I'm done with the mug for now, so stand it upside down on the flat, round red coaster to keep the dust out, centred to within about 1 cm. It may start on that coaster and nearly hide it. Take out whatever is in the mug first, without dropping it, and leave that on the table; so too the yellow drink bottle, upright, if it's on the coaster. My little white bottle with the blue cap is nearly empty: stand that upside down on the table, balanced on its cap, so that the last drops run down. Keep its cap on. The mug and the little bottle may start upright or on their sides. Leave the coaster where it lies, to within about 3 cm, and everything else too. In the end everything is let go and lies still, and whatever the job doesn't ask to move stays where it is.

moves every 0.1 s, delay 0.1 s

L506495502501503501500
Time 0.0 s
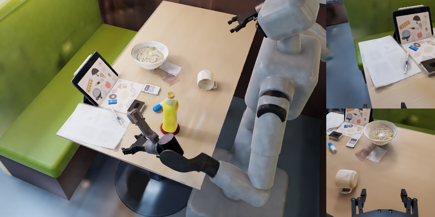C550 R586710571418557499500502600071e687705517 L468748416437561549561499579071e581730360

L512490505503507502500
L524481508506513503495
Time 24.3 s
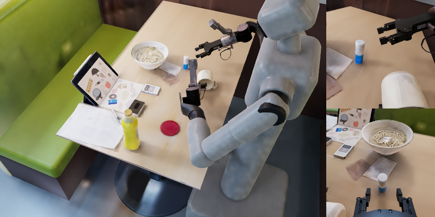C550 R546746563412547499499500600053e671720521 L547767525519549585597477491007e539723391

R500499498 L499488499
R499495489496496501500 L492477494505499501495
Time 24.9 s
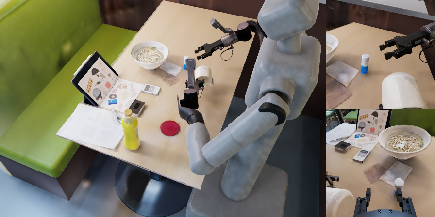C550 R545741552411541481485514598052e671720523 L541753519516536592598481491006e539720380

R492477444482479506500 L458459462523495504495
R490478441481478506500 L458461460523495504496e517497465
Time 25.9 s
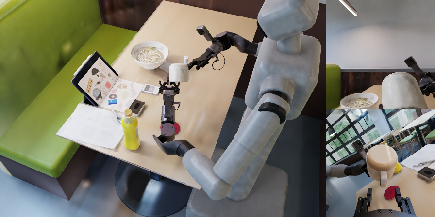C550 R536724506437500422433550554047e654725534 L509723488503474596600498496006e547717360

L498496499
L499496500
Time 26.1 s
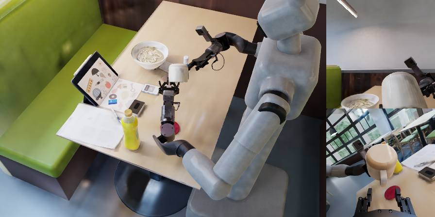C550 R536724506438500422432550554047e653725534 L508723488503473596600498497006e547718360

L499495500
L499496500
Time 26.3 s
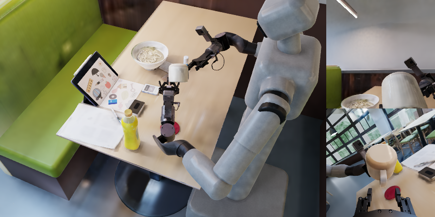C550 R536724506438500422432550554047e653725534 L508722488502473596600498497006e547718360

L499497500
hold
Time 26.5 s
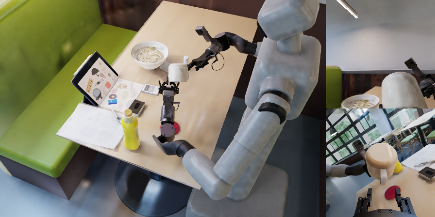C550 R536724506438500422432550554047e653725534 L508722488502472596600498497006e547718360

hold
hold
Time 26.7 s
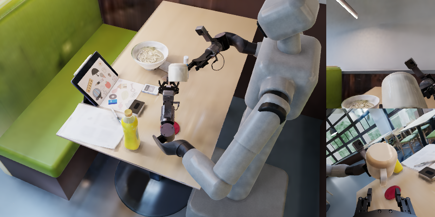C550 R536724506438500421432550553047e653725534 L508722488502472596600498497006e547718360

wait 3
R496501495500498501500
R492502490500496502500
R486502484500495503500
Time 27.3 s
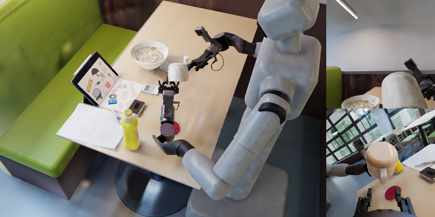C550 R535725504440499420431550552047e651726535 L508721488502472596600498497006e547718360

R483501480500495503500e479502509
R485499481499497502500e484501508
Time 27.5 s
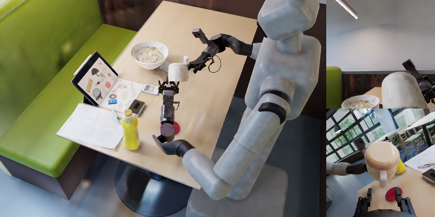C550 R532725501443498418428548550047e648726536 L508721488502472596600498497006e547718360

R488500484
R492500489
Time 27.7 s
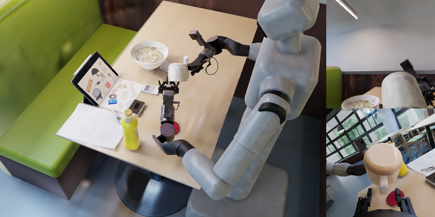C550 R530725497444497417426547548047e645727537 L508721488502472596600498497006e547718360

R495499492
R497499496500500500460
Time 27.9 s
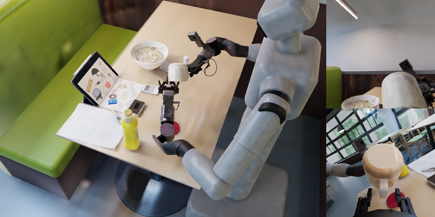C550 R528725495444497417426548548047e643727536 L508721488502472596600498497006e547718360

R499499498500500500460e499498503
R499500500500500500465
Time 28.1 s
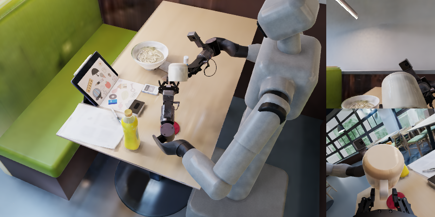C550 R528725495444497417426548548026e643727536 L508721488502472596600498497006e547718360

R500501500500500500484
R500500500500500500486
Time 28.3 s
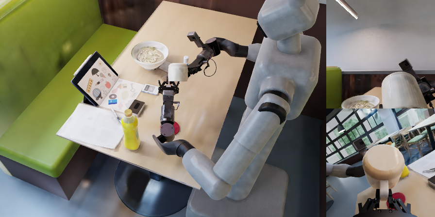C550 R528725494444497417426547548015e643727537 L508721488502472596600498497006e547718360

R500500500500500500486
R500500500500500500486
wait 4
L501501500500500500530
L501501500500500500530
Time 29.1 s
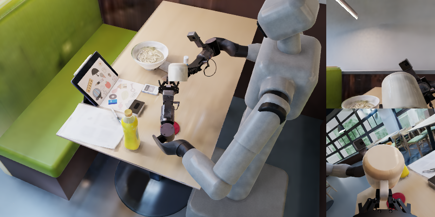C550 R528725494444497417426547548015e643727537 L508721488502472596600498497009e547718360

L500502500499500499523
L500502500499500499506
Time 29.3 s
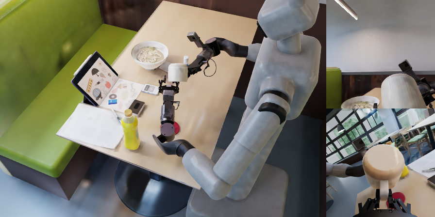C550 R528725495444497417426548548015e643727537 L508721488502472596600498497031e547718360

hold
hold
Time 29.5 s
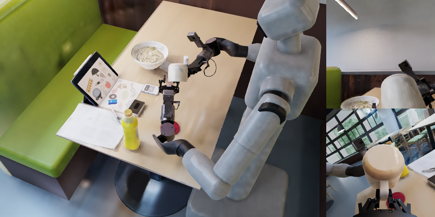C550 R528725495444497417426548548015e643727537 L508721488502472596600498497034e547718360

hold
L500502498
L500502496
L500504488
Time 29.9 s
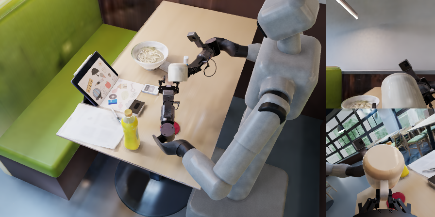C550 R528725495444497417426548548015e643727537 L508721487502472596600498497034e547717360

R500501500 L499506480
R498507494505500500490 L498509466
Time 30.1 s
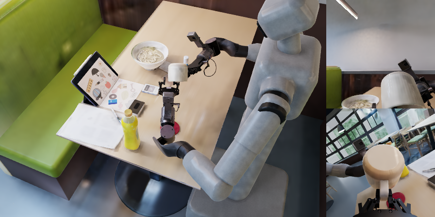C550 R528725495444497417426547548015e643727537 L508722484503472596600498497034e548717358

R496513488509500500490e498496507 L498511455
R492521477516499501490e494497507 L499511446
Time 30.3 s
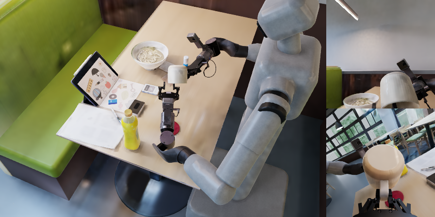C550 R527727493444501417427545550015e643727537 L508724477503471596600498497034e550714354

R490529470522498501490 L501509441
R488534461525498501490 L502506437
